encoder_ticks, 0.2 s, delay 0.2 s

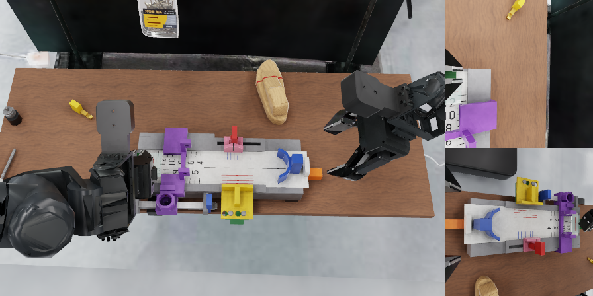R joints -62 -53 81 -86 -28 15 58, 484 -190 217, -2 58 -82, 100 4 1, 71. L joints -79 42 -123 -111 116 -15 58, 473 136 168, 64 1 -77, 3 -100 1, 8. Camera 144 -27 936, 42 2 -91, 5 -100 0
1341,1448,2966,1064,1727,2221,2711,71,1147,2522,645,788,3364,1872,2713,8

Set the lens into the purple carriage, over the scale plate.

1341,1448,2966,1064,1727,2221,2711,70,1149,2505,651,791,3370,1868,2724,0
